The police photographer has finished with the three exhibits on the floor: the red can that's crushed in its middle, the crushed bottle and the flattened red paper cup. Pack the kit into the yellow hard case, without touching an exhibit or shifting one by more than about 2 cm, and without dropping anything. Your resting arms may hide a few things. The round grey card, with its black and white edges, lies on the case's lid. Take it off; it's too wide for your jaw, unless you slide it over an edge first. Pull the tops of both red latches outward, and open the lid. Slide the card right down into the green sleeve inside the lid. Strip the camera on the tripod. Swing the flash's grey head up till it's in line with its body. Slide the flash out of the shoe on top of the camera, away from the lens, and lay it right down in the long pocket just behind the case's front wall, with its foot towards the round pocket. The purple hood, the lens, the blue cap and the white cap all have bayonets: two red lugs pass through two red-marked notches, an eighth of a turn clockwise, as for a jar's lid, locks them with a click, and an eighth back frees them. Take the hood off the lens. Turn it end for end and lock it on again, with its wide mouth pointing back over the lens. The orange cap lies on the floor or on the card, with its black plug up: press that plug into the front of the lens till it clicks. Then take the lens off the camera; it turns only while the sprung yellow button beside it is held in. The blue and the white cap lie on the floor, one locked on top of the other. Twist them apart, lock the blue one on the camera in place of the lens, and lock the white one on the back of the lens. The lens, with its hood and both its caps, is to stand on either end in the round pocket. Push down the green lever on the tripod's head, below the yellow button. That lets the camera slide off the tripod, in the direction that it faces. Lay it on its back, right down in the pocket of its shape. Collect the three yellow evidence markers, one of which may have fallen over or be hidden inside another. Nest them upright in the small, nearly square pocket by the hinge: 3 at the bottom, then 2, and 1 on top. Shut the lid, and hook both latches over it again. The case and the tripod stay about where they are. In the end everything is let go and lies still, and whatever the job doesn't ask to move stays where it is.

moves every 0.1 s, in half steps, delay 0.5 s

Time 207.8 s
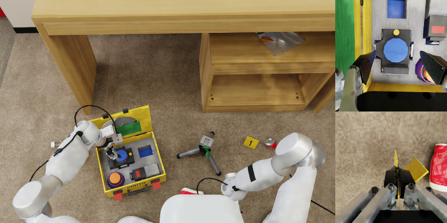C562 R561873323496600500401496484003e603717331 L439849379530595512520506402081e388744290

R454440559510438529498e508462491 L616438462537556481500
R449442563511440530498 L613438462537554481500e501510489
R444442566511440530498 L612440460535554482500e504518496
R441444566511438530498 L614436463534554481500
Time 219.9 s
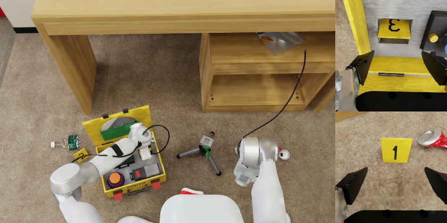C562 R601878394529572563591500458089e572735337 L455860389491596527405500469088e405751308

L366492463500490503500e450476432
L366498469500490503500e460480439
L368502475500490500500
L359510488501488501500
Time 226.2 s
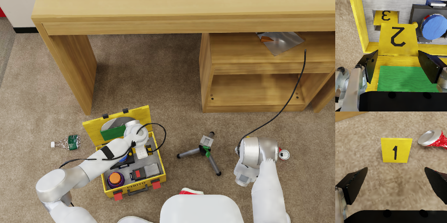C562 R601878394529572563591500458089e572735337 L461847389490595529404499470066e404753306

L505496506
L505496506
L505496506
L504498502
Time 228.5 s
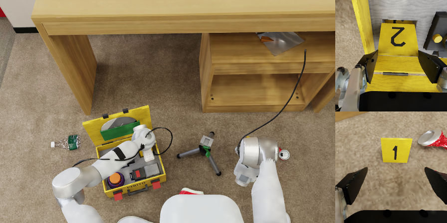C562 R601878394529572563591500458089e572735337 L464863391491595529404500471066e412759309

L497518497
L498518494
L498518494
L499520496
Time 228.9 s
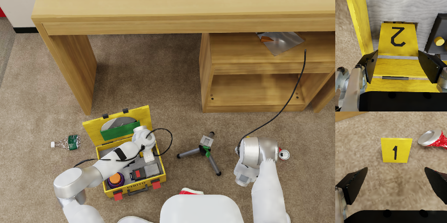C562 R601878394529572563591500458089e572735337 L464866391491595529404500471066e413760309

L499518496
L498516494
L499518496
L498516494
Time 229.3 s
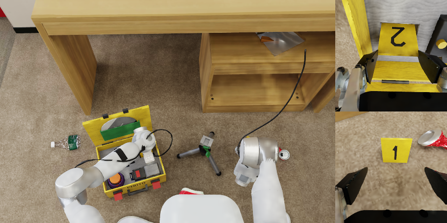C562 R601878394529572563591500458089e572735337 L464869391491595529404500471066e414761309

L498514494
L497512497
L499514496
L498514494
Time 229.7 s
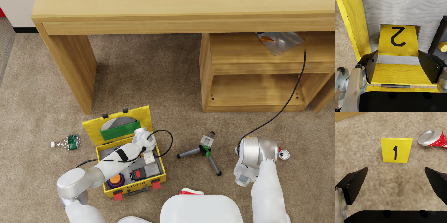C562 R601878394529572563591500458089e572735337 L464871391491595529404500471066e415761309

L498514494
L499512496
L499508496
L500500500
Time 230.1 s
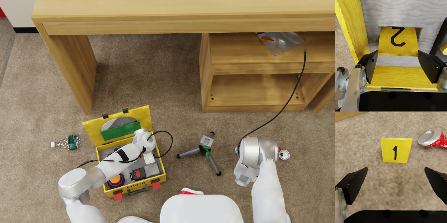C562 R601878394529572563591500458089e572735337 L464873391491595529404500471066e416762309

hold
hold
hold
hold
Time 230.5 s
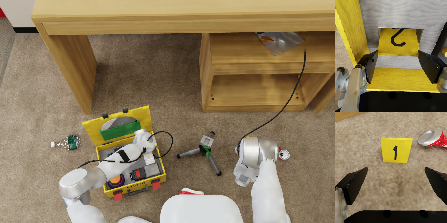C562 R601878394529572563591500458089e572736337 L464874391491595529404500471066e416762309

R518540535 L500500500500500500514
R537580572500502500500 L500502500500500500510
R539576572 L500470500500500500509
R532552554 L499440499
R517526528501500499460 L501420504
R512506511501500499460 L503420503
R506500500500500500463 L504452502
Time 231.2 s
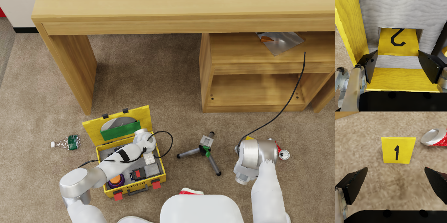C562 R603886400529573561590500457089e573742335 L464874391491595529404500471074e415762309

R506500498500500500479 L501482504
R504470499500500500478
R504440499500500500479 L497502497
R504450504 L497502497
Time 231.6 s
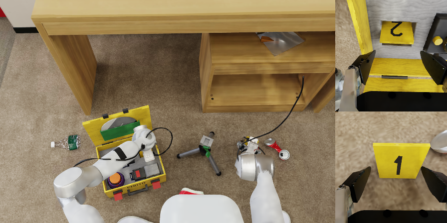C562 R607892407530572562590500457065e574754329 L464861390491595528404499471075e412759309

R505480503 L497502497
R503502495
R503502497
R503502497
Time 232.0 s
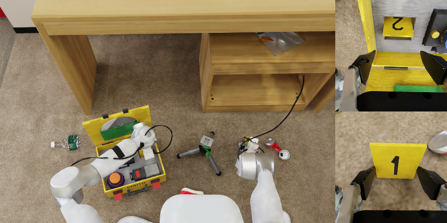C562 R607886407529572563590500457065e574750331 L465858391491595529404500471075e411757309

R502502496
hold
hold
hold
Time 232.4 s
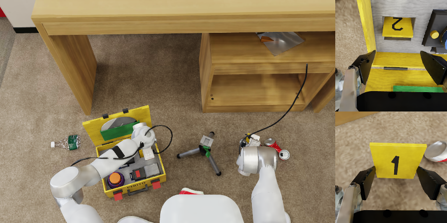C562 R607885407530572562590500457065e574746333 L464859391491595529404500471075e411757309

hold
R493474495498510510490 L543470473519526497513
R485448489496520522490 L584440444534550494513
R470440487493536543490 L617430415536564489510
R459450478489548557490 L623426415536564489500
R456458475492552560490 L614424418539562490500
R456460480497550556490 L614426415537562491500
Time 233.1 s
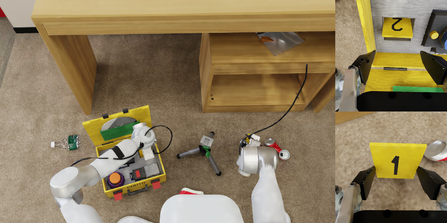C562 R607883405529575560588503453065e578739335 L468854389495592539402502481082e406756306

R456464477498548555490 L610430413537562491500
R457464479500548554490 L610428416537562491500
R459462478502550554490 L604432416536562492500
R457462479502552554490 L604428419537562491500e485490484
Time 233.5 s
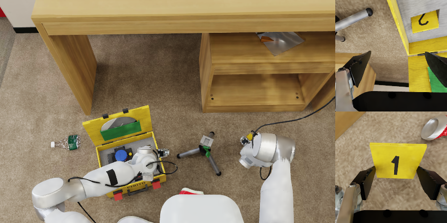C562 R601875401518586549567526430065e587727336 L487841377518579558403507522088e397752298

R458464476503554551490 L601426424539560492500e492494491
R455462479504554550490 L601430421537558494500
R453462477506554549490 L561460454522534494500
R455464476506554546490 L519488486506510498500
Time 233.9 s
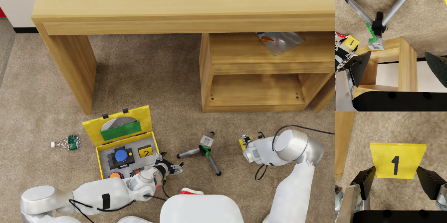C562 R593868396501589545526543414065e603718331 L509826361550560563422499563088e391748292

R455466470504556544490
R452466470504558544490
R452464470503560543490
R452466470502560541490
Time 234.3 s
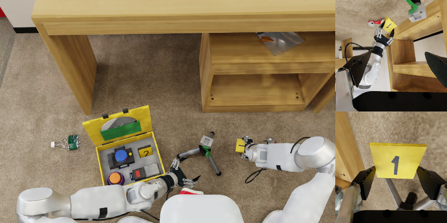C562 R585860391488585551469546417065e619718320 L527813348574542552449485585088e390746291

R451464471500560540490
R449464470499560538490
R447462470496560535490
R447462470495560534490e507538483
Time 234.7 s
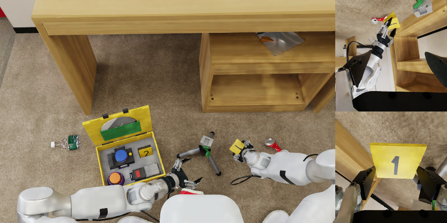C562 R579855386487580559430535437065e627720313 L527813348574543552449485585088e390746292

R446458473492560534490e502538487
R447460470488562535490
R445456474485562532490
R439456474482558532490
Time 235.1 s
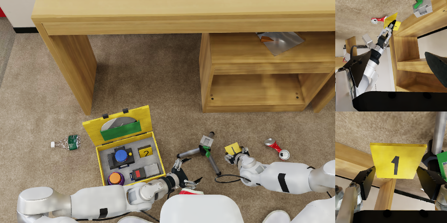C562 R570847379496578562402510481065e631726307 L527813348574543552449484585088e390746292

R438454475481556533490
R442454474477556531490
R441450475473554532490e488524505
R441448475468552533490e489524502
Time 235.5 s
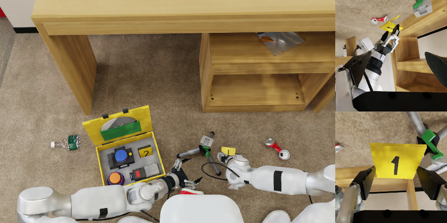C562 R564841373505583555403492522065e631731306 L527813348574543552449484585088e390746292

R443450475465550533490
R442448477464548535490
R464466492479528521490
R490486509497508505490
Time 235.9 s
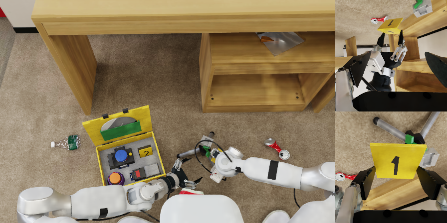C562 R553833365505593536423481562065e628734308 L527813348574543552449484585088e390746292

hold
hold
hold
hold
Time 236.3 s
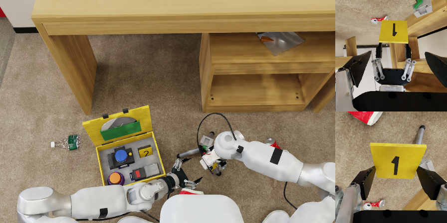C562 R544825360493599514450485585065e627737309 L527813348574543552449484585088e390746292

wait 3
L516510512
L528518523501502501500
L529518527
L521514524
L517510517
L513508512
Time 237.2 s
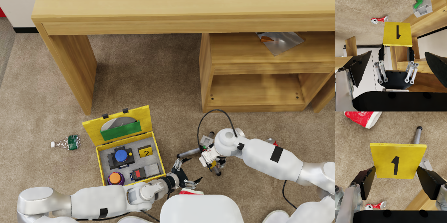C562 R544825360493599514450485585065e626737309 L528814349574543552450484585088e391747293

L512506511
L511506509500502500500
L509506510
L511506512
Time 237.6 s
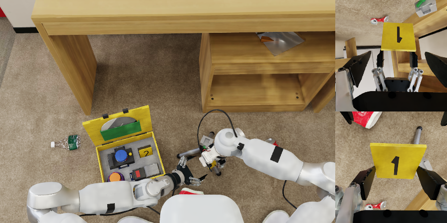C562 R544825360493599514450485585065e626737309 L534817353574543551451483585088e396751297

L512504511
L508502506
L503500503500500500460
L501498501500500500460
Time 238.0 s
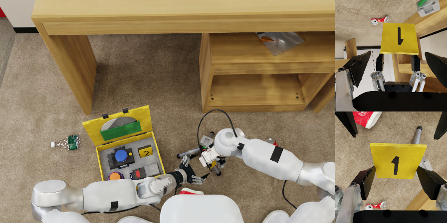C562 R544825360493599514450485585065e626737309 L536819354575543551451483586088e398752299

L501498501500500500465
L500498500499500499479
L500498500499500499479
L500498500500500500479
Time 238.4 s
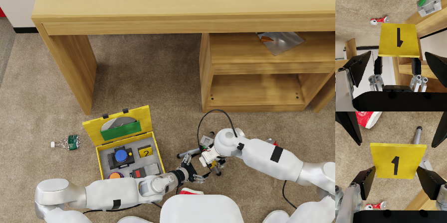C562 R544825360493599514450485585065e626737309 L537820356575543551452483586072e399753300

hold
hold
hold
hold
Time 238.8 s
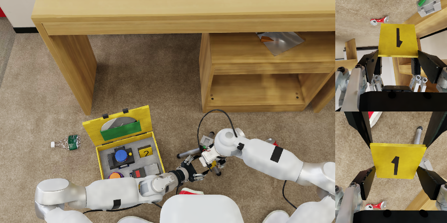C562 R544825360493599514450485585065e626737309 L537820356575543551452483586066e399753300

hold
hold
R500500500500500500520
R500500500500500500520
R501500499500500500517
R501500499499500501505
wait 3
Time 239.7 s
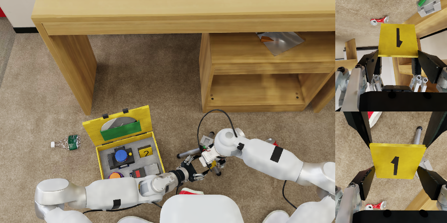C562 R543825360493599514450485585079e626737309 L537819355575543550452483586066e399753300

R515458492499504501476
R526414485496506504476
R567454494487516512482
R605522501478526520495
